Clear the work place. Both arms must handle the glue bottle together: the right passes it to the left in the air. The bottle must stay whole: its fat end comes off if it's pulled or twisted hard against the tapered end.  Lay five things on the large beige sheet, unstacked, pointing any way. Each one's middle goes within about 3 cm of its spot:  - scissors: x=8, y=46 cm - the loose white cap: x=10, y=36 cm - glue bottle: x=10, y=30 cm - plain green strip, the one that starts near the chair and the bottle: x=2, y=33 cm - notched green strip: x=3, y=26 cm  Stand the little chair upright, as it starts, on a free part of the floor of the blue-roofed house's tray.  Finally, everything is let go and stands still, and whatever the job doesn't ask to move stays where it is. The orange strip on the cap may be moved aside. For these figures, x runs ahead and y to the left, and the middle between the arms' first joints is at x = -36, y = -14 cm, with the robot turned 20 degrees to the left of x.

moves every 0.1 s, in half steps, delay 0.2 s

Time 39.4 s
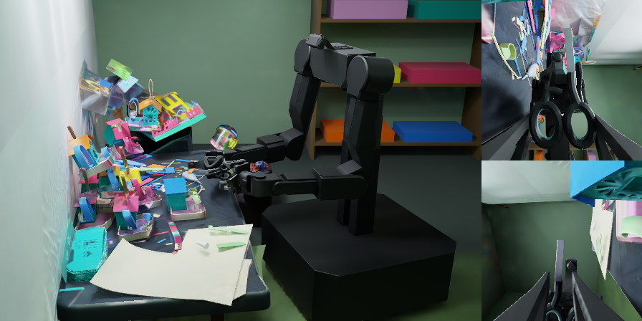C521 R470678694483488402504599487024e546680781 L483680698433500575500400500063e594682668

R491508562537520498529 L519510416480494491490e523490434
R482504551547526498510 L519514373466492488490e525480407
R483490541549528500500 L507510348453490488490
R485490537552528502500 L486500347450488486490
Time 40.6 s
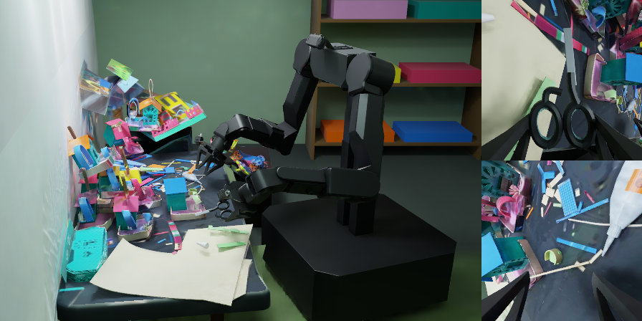C521 R460692728444577468542559569067e534675789 L484689628436571530465439571063e591663625

R474520537560528492500e464486415 L489520356454488480490
R488536521555528483500 L493524353454488480490
R501552503547526476500 L497536378466488484490
R498554512542526479500e505498413 L501552407475490487490
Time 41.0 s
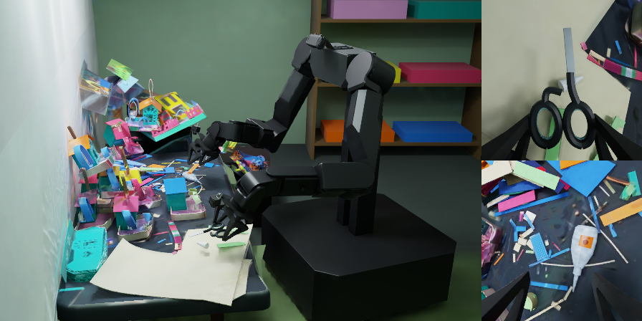C521 R453689740442580516559528576067e522669781 L481692599446584496454475585063e584653617

R489528524531520490500e512502436 L505558449487494489490
R501526504513512488500 L505550479498496493490
R506514489505504493500 L494524500
R503506484 L489506507
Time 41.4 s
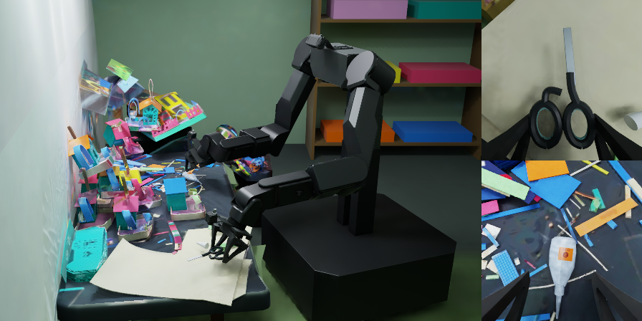C521 R452696746454576546572502569067e523670767 L482701582453585479448492585063e579648614

R502500482e507502481 L488494504
R502500482 L489494502
R507502479 L490496503
R505502479 L492496504
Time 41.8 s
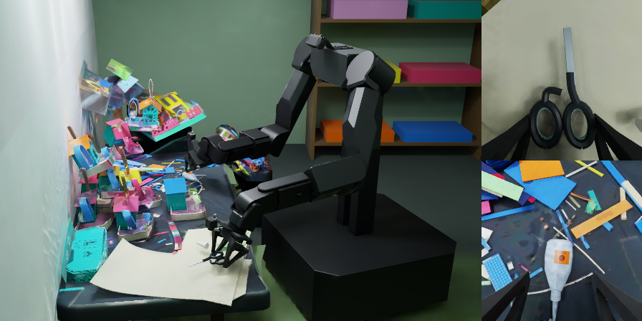C521 R451697747456576548573499568067e523670765 L482703582453586479448492585063e578648614

R503502484 L492498506
R503502492 L494498504
L497498503
hold
